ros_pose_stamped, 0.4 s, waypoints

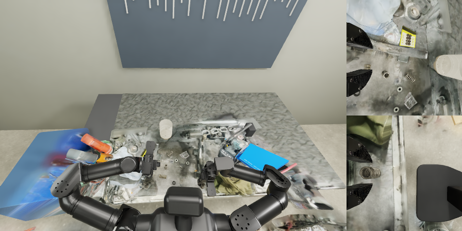R 290 -188 65, 0 0 -100, 0 100 0, 40. L 363 159 230, 45 -6 -89, -9 -100 2, 40. Camera -96 62 1199, 67 -3 -74, -1 -100 3
right_pose: {position: {x: 0.2897, y: -0.1879, z: 0.0646}, orientation: {x: 0.000, y: 1.000, z: -0.001, w: 0.002}}
right_gripper: {position: 0.0396}
left_pose: {position: {x: 0.3628, y: 0.1585, z: 0.2300}, orientation: {x: 0.971, y: -0.041, z: 0.233, w: 0.022}}
left_gripper: {position: 0.0402}

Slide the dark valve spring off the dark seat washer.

right_pose: {position: {x: 0.2885, y: -0.1872, z: 0.0470}, orientation: {x: 0.001, y: 1.000, z: -0.002, w: 0.000}}
right_gripper: {position: 0.0410}
left_pose: {position: {x: 0.3627, y: 0.1586, z: 0.2298}, orientation: {x: 0.971, y: -0.041, z: 0.234, w: 0.022}}
left_gripper: {position: 0.0407}
